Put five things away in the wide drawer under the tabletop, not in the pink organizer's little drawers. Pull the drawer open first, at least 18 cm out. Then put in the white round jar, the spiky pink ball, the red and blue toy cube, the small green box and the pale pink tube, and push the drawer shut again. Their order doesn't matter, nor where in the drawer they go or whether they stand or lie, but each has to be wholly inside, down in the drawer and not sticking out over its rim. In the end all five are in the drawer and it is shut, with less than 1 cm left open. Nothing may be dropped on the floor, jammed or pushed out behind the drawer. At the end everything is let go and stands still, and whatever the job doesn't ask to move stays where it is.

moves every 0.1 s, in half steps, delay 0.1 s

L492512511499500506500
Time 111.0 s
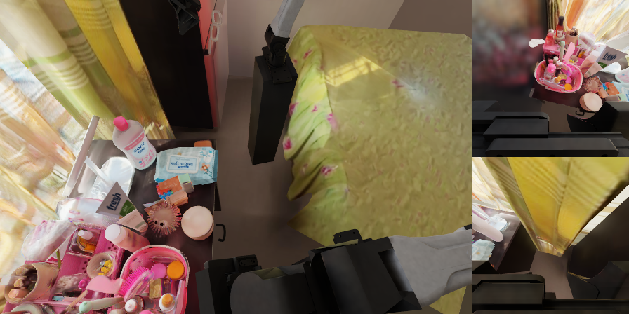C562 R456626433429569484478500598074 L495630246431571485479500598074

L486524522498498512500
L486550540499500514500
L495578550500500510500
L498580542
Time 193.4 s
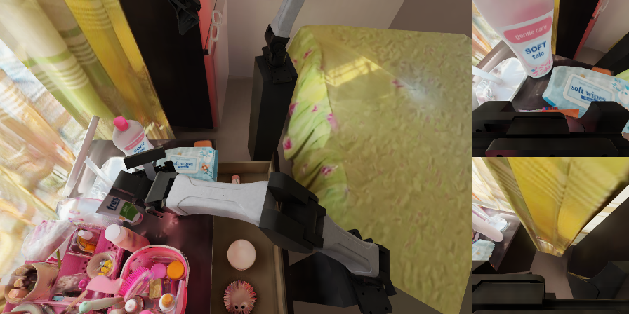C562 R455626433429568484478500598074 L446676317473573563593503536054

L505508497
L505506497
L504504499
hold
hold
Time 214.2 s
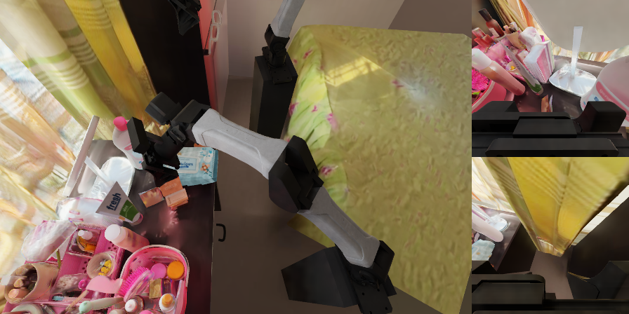C562 R455626433429568484478500598074 L443664319431559458459516590048

L485528485
L484528487
L486528487
L486528487
L488528488
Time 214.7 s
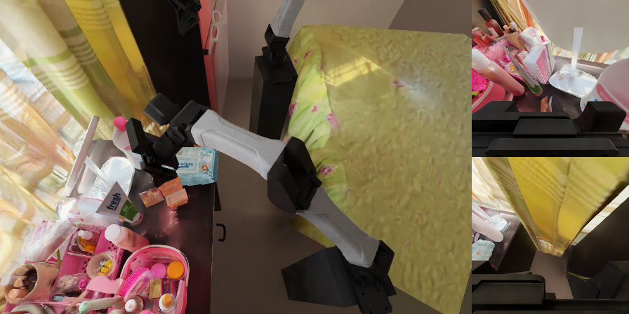C562 R455626433429568484478500598074 L442665319432559457458517589048

L491518492
L494506499
L499496506
L498492508
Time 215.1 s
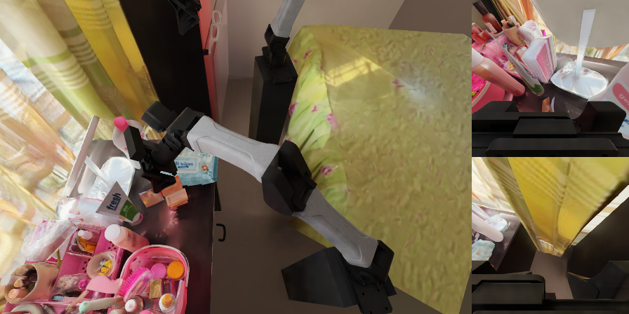C562 R455626433429568484478500598074 L441668317433560456458519589048

L498492508
L498494508
L498494508
L501496506
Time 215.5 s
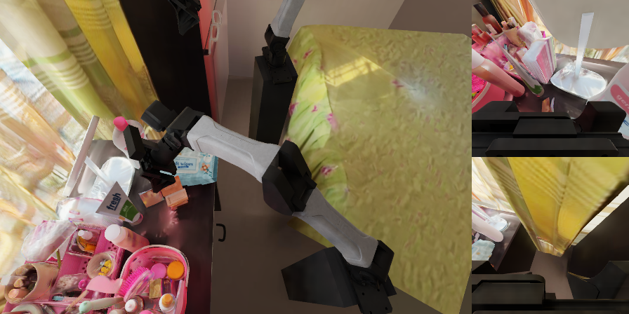C562 R455626433429568484478500598074 L441668317433559456458519589048

L501498506
L501498504
L499498504
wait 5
L488506498
L478514496503502505500
L471524490
L470538484
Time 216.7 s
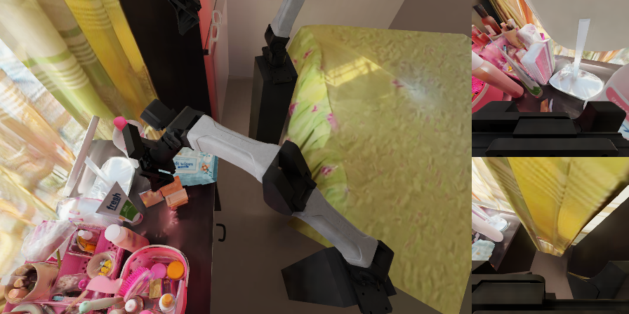C562 R455626433429568484478500598074 L439667318431559458459516590048

L476538477
L478542475496498497500
L484548477495498493500
L490554480495498493500
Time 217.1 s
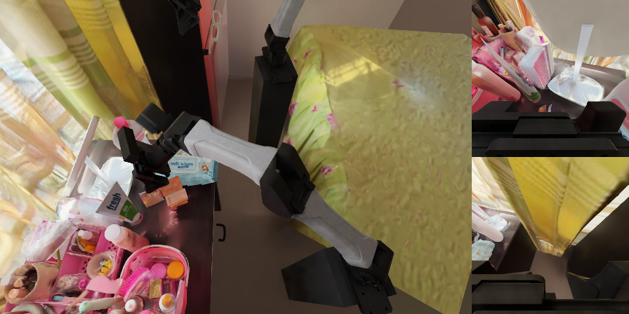C562 R455626433429568484478500598074 L436668316430558458458514590048

L493544484495500493500
L493536482497498495500
L492536480
L490540480497498495500
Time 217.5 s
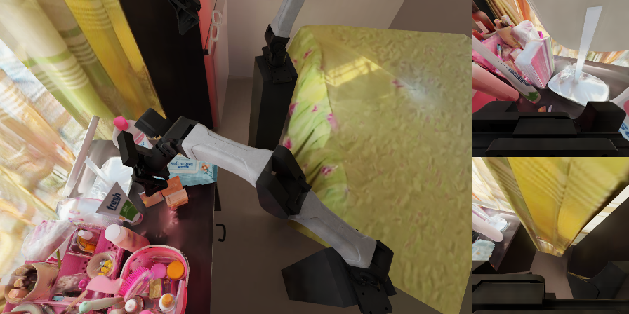C562 R455626433429568484478500598074 L435671315430558458459515590048

L492540480497498495500
L495540483495498493500
L498536487497498493500
L498530489
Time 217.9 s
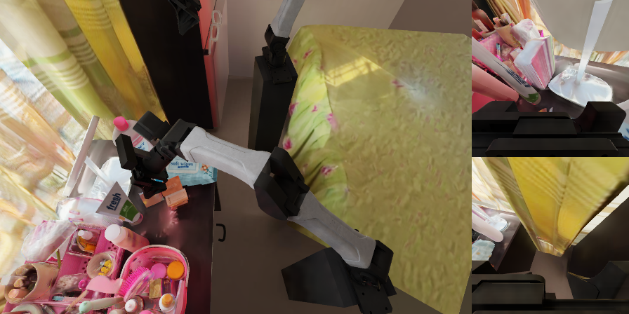C562 R455626433429568484478500598074 L434672314431558458458515590048

L502526488497498495500
L502522488
L502522488
L502522488
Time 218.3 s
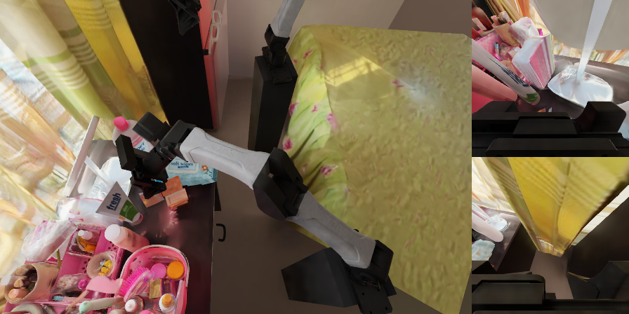C562 R455626433429568484478500598074 L433674314431558458458516590048

L502518490
L503510494
L502504498
hold
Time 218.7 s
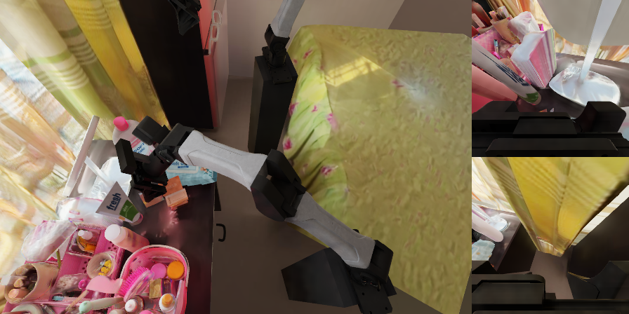C562 R455626433429568484478500598074 L433676313432559457458517589048

hold
hold
hold
hold
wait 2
